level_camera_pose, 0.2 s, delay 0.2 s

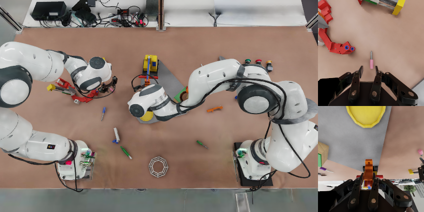R -79 927 474, 6 71 71, -100 1 8, 30. L -331 1003 491, -13 99 11, 71 2 70, 40. Camera 1058, 0 94 34, 100 0 0
R480732368506571571400501508030 L417751373487599511571502570040

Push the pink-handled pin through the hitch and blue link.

R480732369506570571400500508000 L418757374489599511571500570040
